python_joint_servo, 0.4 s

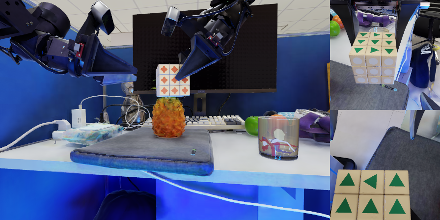R joints 26 106 93 -62 -40 -70, 318 -33 174, -12 67 -73, 99 17 -1, 58. L joints -17 86 43 11 60 28, 299 59 180, 15 -96 -25, -99 -16 2, 88. Camera -40 -9 123, 100 1 -4, 1 -100 -1
right.servo_j([0.450, 1.853, 1.628, -1.082, -0.699, -1.217])
right.gripper.move(0.058)
left.servo_j([-0.304, 1.494, 0.759, 0.195, 1.046, 0.495])
left.gripper.move(0.088)

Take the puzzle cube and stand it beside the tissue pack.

right.gripper.move(0.039)
left.servo_j([-0.402, 1.595, 0.811, 0.314, 0.977, 0.413])
